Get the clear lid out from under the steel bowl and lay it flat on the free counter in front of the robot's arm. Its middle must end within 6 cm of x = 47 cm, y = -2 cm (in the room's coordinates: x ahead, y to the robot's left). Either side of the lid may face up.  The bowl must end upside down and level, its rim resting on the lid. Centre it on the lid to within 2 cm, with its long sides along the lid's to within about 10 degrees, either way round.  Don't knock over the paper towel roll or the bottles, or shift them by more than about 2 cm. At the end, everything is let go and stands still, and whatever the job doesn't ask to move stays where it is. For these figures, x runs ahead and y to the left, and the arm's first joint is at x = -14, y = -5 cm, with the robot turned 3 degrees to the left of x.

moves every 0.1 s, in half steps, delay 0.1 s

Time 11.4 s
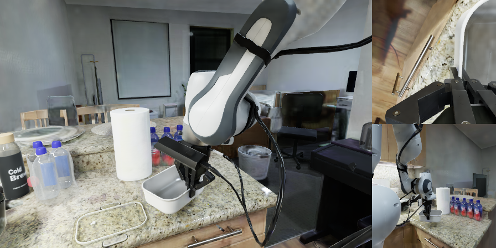C514 R502586378489599511425485564005e575448312

R569488537504474503495
R552488534504480503495
R557488536503480501495
R560488537503476501495
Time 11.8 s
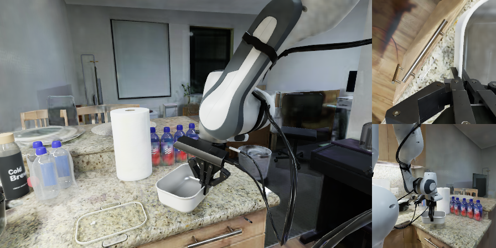C514 R512586382488599509418485555005e578447311

R570488540503474501495
R553488533503480501495
R559486535503480501495
R560486534503476501495
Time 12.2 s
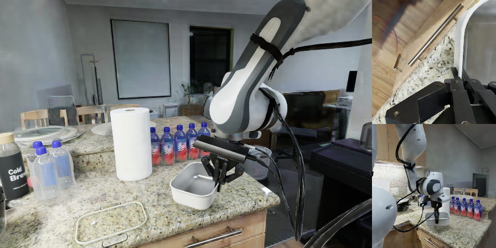C514 R523587386487599508412485546005e580446310

R574488538500474500495
R557488531500480500495
R560488532499480498495
R561488531499476498495
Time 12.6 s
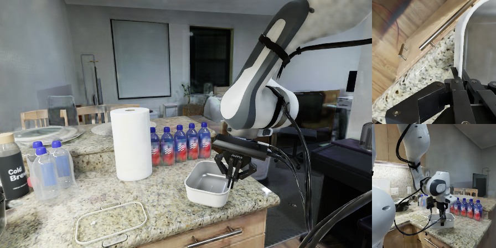C514 R533587390487599507408485536005e583446310

R572488535497472499495
R556486530498480501495
R560486532498480501495
R563486535498476501495
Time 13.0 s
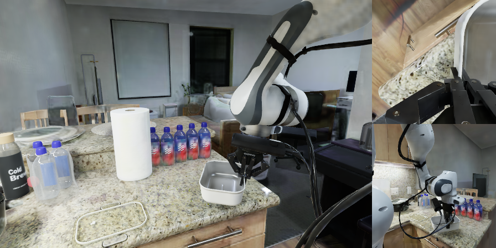C514 R544587394487599506404486526005e585446311

R574486538497472499495
R556486534497480499495
R558486538497480499495
R561486543497476499495
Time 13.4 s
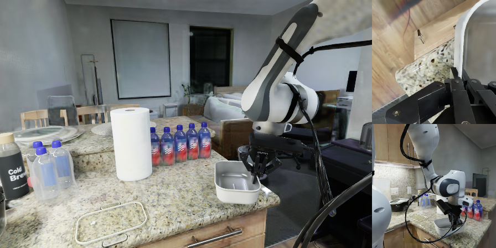C514 R555588397487599504402486515005e587446311

R572486548497472499495
R557488545497480499495
R563490548497478499495
R566494549497476499495
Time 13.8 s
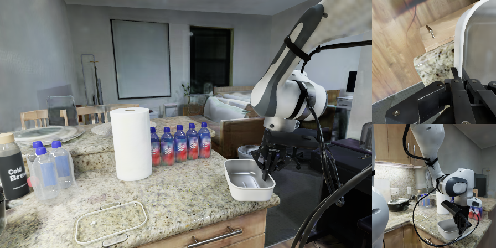C514 R565587400486599503401486505005e589446312

R578498554496472497495
R562500549496480497495
R559512548496482497495
R551520546496482497495
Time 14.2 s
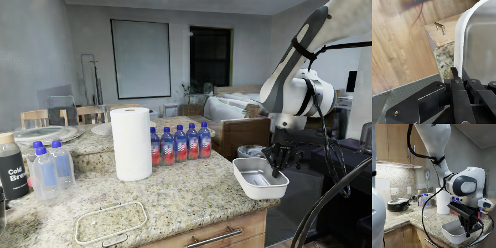C514 R575586403486599502401486495005e590446314

R550526544496482497495
R543524543496486497495
R532526540496490497495
R519528537497494499495
